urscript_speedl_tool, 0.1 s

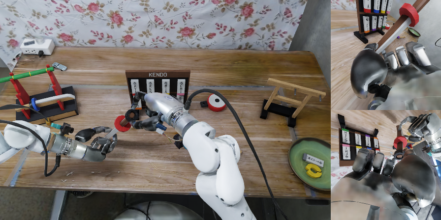R -91 604 403, -82 56 12, -6 13 -99, 33, tips 30 -137 246, 29 -183 246, 29 -143 144, 51 -138 138, 63 -148 117. L -184 760 438, 61 13 78, 65 48 -59, 10, tips -39 159 225, -39 180 226, -14 157 133, 6 160 130, 24 168 117. Camera 877, 0 82 57, 100 0 0

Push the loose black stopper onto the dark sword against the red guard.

speedl(in_tool([-0.003, -0.001, -0.003, 0.00, 0.00, 0.00]), a=5) # right
rq_move(211) # right
set_thumb([0.000, 0.000, 0.000]) # right
set_index([0.000, 0.000, 0.000]) # right
set_middle([0.000, 0.000, 0.000]) # right
set_ring([0.000, 0.000, 0.000]) # right
set_little([0.000, 0.000, 0.000]) # right
speedl(in_tool([0.000, 0.000, 0.000, 0.00, 0.00, 0.00]), a=5) # left
rq_move(255) # left
set_thumb([0.000, 0.000, 0.000]) # left
set_index([0.000, 0.000, 0.000]) # left
set_middle([0.000, 0.000, 0.000]) # left
set_ring([0.000, 0.000, 0.000]) # left
set_little([0.000, 0.000, 0.000]) # left
